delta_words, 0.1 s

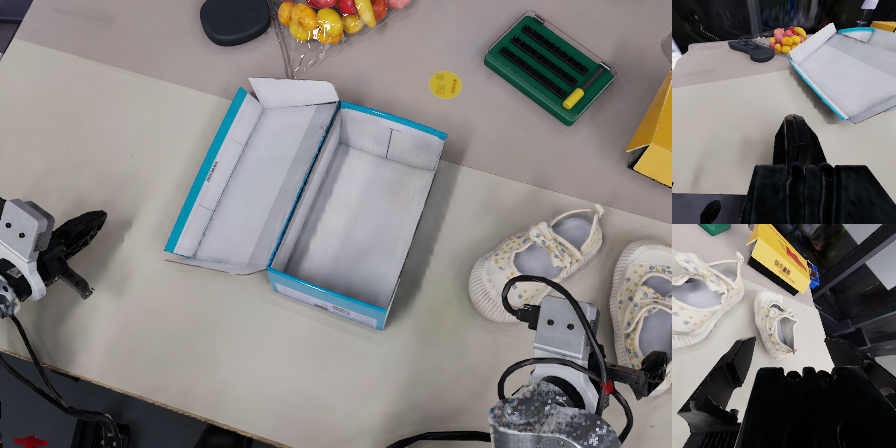R 287 753 175, 71 44 55, 68 -63 -38, 83. L -279 815 341, 58 34 74, 79 -1 -61, 0. Camera 883, 0 93 38, 100 0 0

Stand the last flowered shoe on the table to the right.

R left 2 up 9 near 2 tipaway 3 open 1 L right 0
